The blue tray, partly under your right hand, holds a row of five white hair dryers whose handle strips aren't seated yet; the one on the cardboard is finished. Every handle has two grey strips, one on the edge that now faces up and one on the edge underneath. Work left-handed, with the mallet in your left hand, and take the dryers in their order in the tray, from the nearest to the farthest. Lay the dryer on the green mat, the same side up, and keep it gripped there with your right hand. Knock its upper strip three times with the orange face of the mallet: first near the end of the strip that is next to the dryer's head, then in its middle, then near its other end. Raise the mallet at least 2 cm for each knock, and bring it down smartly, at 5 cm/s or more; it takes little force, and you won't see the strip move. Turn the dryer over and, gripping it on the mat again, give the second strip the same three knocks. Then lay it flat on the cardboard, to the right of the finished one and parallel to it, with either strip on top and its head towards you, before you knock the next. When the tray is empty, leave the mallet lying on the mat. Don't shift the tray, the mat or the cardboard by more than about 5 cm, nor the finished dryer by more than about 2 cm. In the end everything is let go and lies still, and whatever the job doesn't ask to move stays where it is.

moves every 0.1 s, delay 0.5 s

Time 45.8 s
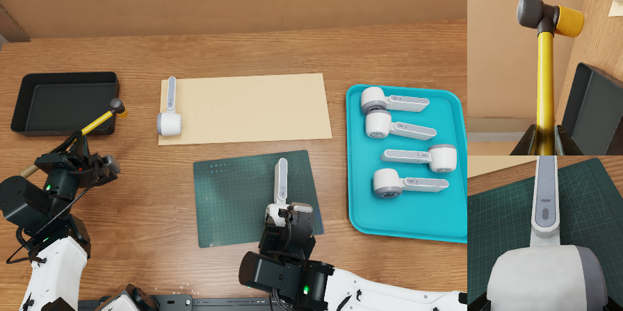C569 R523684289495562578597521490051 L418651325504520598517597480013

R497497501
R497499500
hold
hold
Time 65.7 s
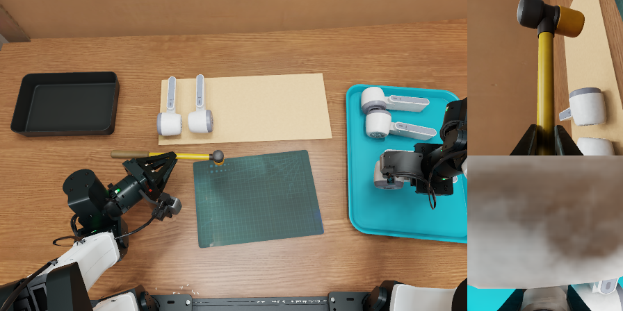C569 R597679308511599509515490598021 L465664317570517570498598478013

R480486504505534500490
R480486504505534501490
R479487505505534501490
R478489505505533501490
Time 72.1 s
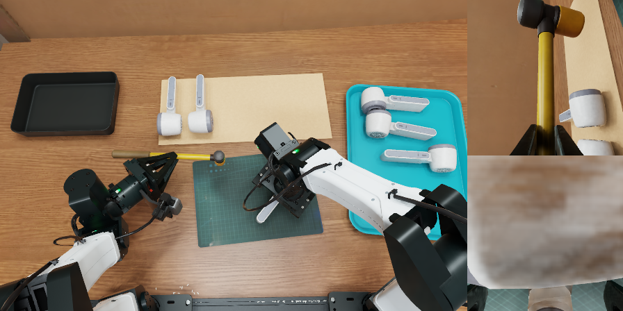C569 R523694303487599496577508437081 L467664316571517568498597478013

R502497510492495514500 L519499490505507504490
R503496508491496513500 L518500491505506504490
R505497510491497512500 L520500489504507504490
R505499508494498509500 L514500492504505503490
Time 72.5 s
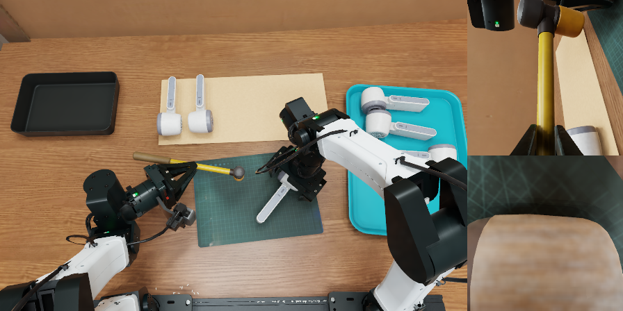C569 R530693309476594477575503434081 L480666310581519556492597479013

R501499503497498507500 L511499494504504503490
R500499500499498505500 L510499495504503502490
R500499499498499503500 L510498495504503502490
L508498496503503502490
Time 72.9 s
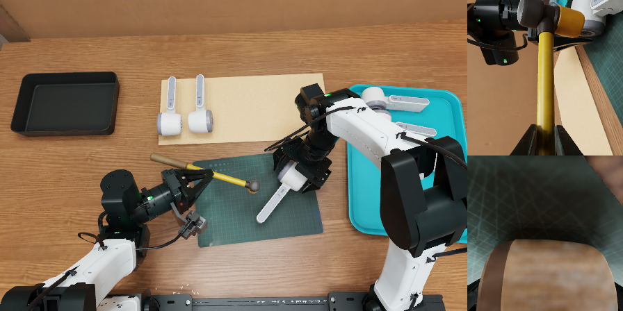C569 R531693313467588467577505436081 L487666306585521549486597482013

L507498496504502502490
L507497497504502501490
L507497497504503501490
L506497498503502501490
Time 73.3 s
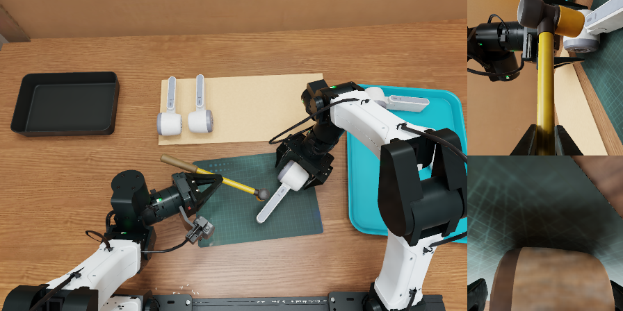C569 R531692313464586465578508437081 L491667304587522545484597484013

L504497499503501501490
L501497500503500501490
L500497501
L500497501
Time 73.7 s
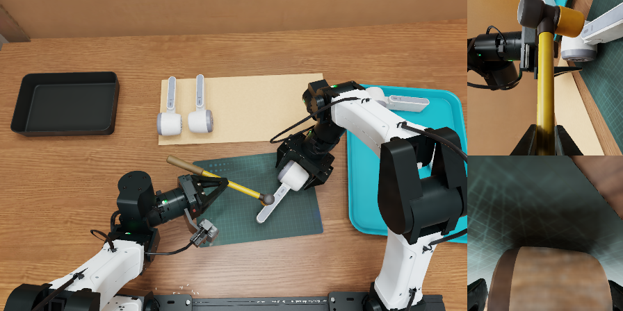C569 R532692313462585464578508437081 L494667303588523542482597485013

L500497500
L500497500
L500497500
hold
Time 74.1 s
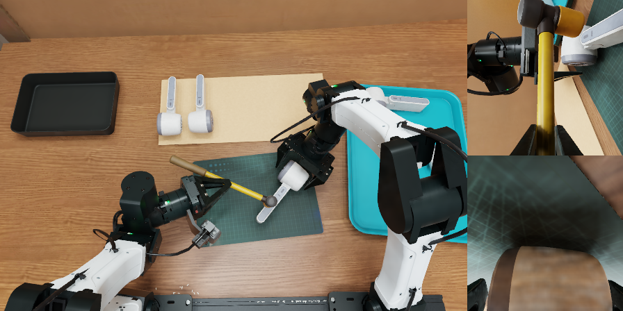C569 R532692313462585464578508437081 L494667302588523542482597485013

hold
hold
hold
R500500500500500500460
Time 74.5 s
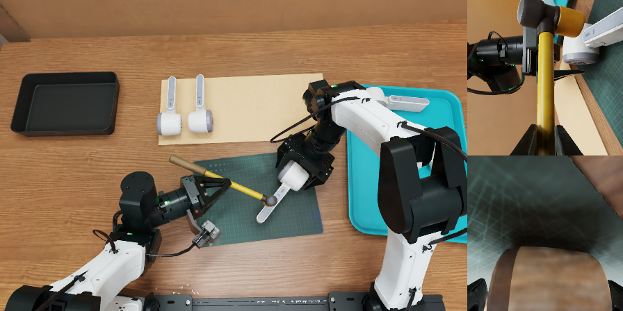C569 R532692313462585464578508437081 L494667302588522542481597487013

R500500500500500500460
R500500500501500500460
R500501501501500500460
R500501500501500500460
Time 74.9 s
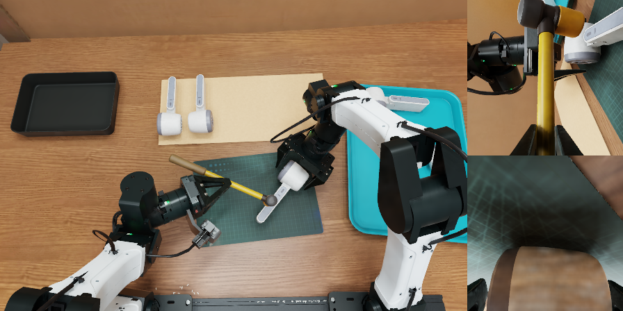C569 R532692313462585464578508437081 L494666302588522542481597488013

R500501500500500500460
hold
hold
hold
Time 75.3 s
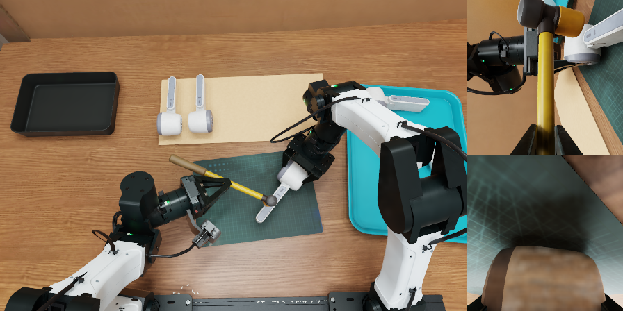C569 R532692313462585463577507437051 L494666302588522542481597488013

hold
L506500507
R500501499 L511500513499501499490
L516499522498500498490
L519494531499499497490
L518491532499498497490
L515493529498497497490
L509509520494497499490
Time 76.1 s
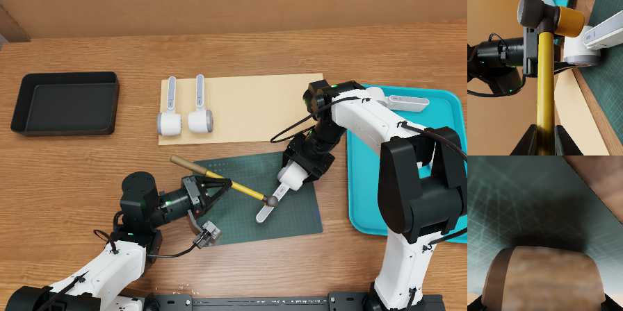C569 R532692313462585463577507437051 L496668302588523541481597487013

L504524513490498500490
L501536507486498502490
L500537504486499502490
L501506507497499500490
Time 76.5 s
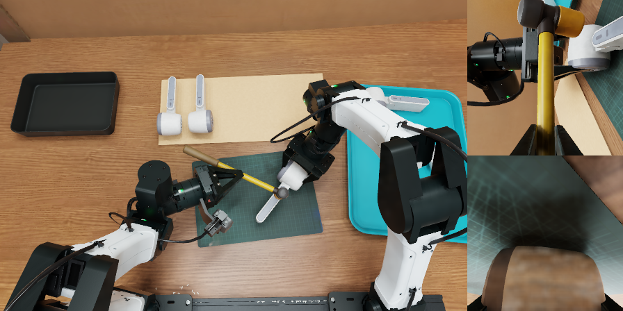C569 R532692313462585463577507437051 L502668309589522539482597486013

L501483509506499498490
L500481509507499499490
L493473500511499498490
L486469491514499498490
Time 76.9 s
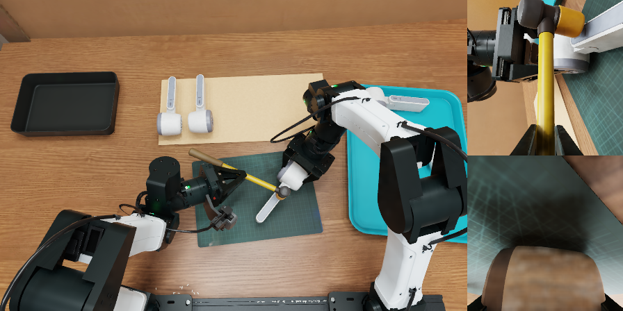C569 R532692313462585463578508437051 L503678310588529537481594472013

L483470485514500498490
L485497486503501500490
L490524488492502501490
L495528490490502501490
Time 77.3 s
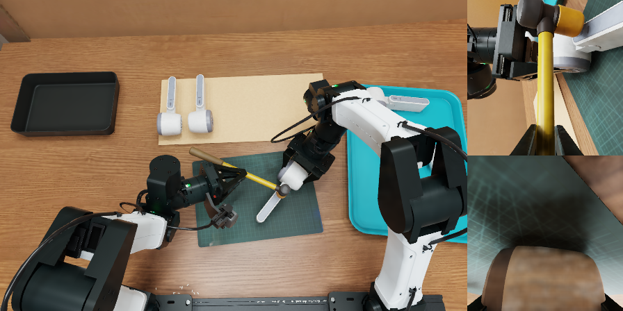C569 R532692313462585464578508437051 L503674310589527538482595476013

L496534490487502502490
L497535491486502502490
L498529493489501501490
L499501498500501499490
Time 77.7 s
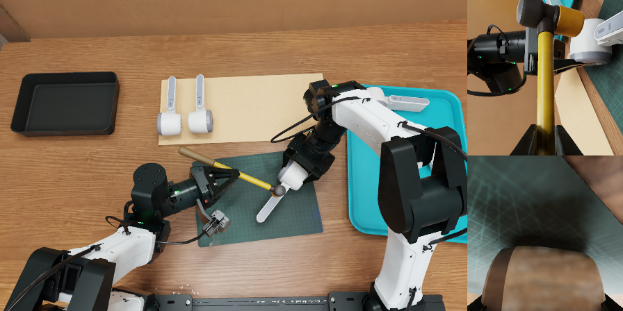C569 R532692313462585463578508437051 L498669307588523541483597483013

L499483501507500499490
L498481502508500499490
L491474495513500499490
L484474487515500499490
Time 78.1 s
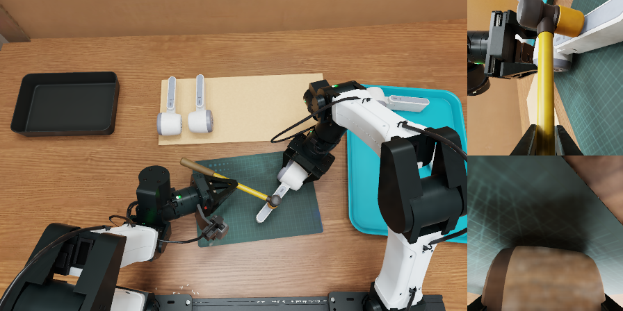C569 R532692313462585463577508437051 L498678305588529537481594471013

L482472483516501499490
L487496485505502500490
L493522486492503500490
L496530488488503501490
